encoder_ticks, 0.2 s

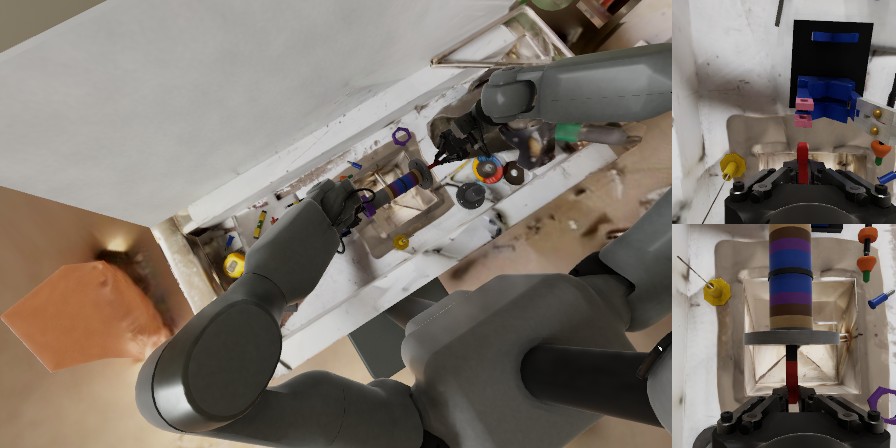R joints 86 54 -143 111 65 -13 -42, 398 -253 246, 0 15 -99, 100 1 0, 12. L joints 111 69 -63 -111 96 -27 -26, 395 52 243, 0 -20 -98, 100 1 0, 12. Camera 264 182 1069, 16 -9 -98, -52 -85 0
3022,2663,416,3311,2785,1905,1571,12,3310,2831,1328,785,3140,1745,1755,12

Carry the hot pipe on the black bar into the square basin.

2999,2615,381,3299,2731,1936,1587,0,3370,2874,1302,795,3103,1735,1822,0
